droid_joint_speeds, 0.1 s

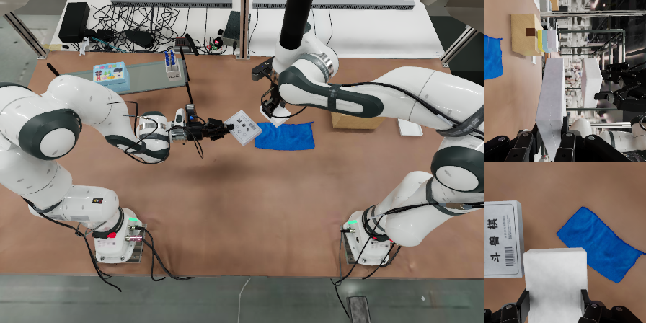R joints 57 -2 -9 -111 1 110 8, 363 -114 347, -2 1 -100, 64 -77 -2, 59. L joints -4 6 -32 -150 -127 108 73, 331 55 265, 9 -100 0, 0 0 100, 25. Camera -204 25 1159, 40 -2 -91, 1 -100 2

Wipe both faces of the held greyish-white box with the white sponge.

[0.10, 0.11, 0.13, 0.08, 0.02, 0.01, 0.16, 0.78, 0.00, 0.00, 0.00, 0.00, 0.00, 0.00, 0.00, 1.00]
